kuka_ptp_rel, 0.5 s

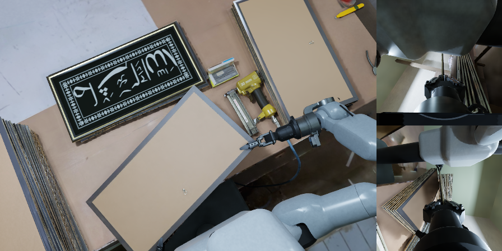R joints -50 -34 -26 115 -61 39 71, 262 -225 234, 16 96 -23, -2 23 97, 11. L joints -24 30 152 -127 69 11 -69, 127 156 136, 80 -58 14, -1 -25 -97, 10. Camera 178 29 1363, 21 -11 -97, -47 -88 0

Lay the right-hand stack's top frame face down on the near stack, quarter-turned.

R: PTP_REL {A1 0.07, A2 -0.08, A3 0.00, A4 0.09, A5 0.04, A6 0.07, A7 -0.04}
R: GRIP(0.0)
L: PTP_REL {A1 -0.07, A2 -0.20, A3 0.06, A4 -0.04, A5 -0.01, A6 0.09, A7 -0.06}
L: GRIP(0.6)
